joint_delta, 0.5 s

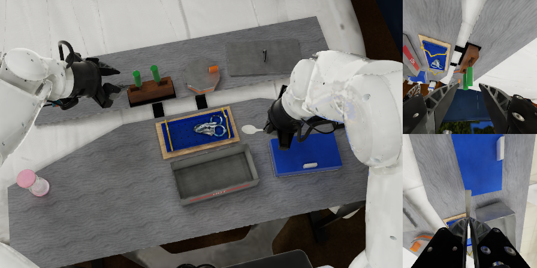R joints 51 -93 -96 -110 -67 11 -33, 390 -161 248, 8 24 -97, -95 32 0, 5. L joints 154 52 -125 -69 88 -5 47, 562 147 313, 29 -65 -70, 92 40 0, 42. Camera 72 65 1143, 35 -8 -93, -22 -98 0

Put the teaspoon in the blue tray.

R475462576557533444496495 L500500500500500500500501
